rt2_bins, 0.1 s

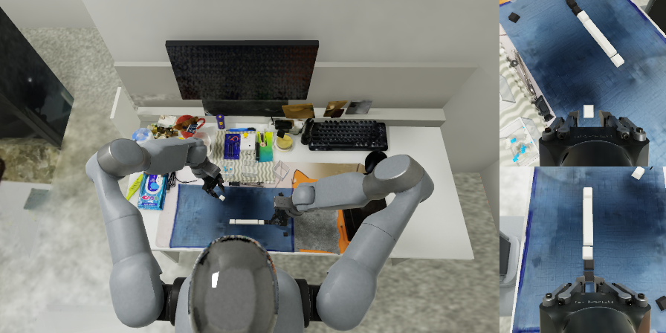R 337 -104 16, 0 34 -94, 100 0 -1, 14. L 444 113 30, -20 -27 -94, -82 57 1, 34. Camera -41 -31 1357, 42 2 -91, 1 -100 -1

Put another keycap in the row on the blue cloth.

0 128 128 128 128 128 128 226 128 128 128 128 128 128 169
